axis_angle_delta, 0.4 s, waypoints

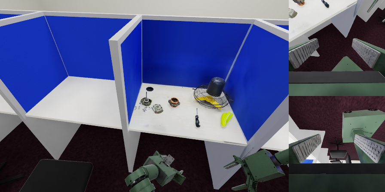R 376 -416 117, 3 47 -88, -100 7 0, 85. L 406 -141 186, 44 -47 -77, -72 -69 0, 85. Base. Head 0 39. Camera 110 -3 845, 77 0 -63, 1 -100 1

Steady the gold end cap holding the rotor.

right position: 0.0 0.0 0.0
left position: 0.0 0.0 0.0
base: 1.8 -0.8 1.0
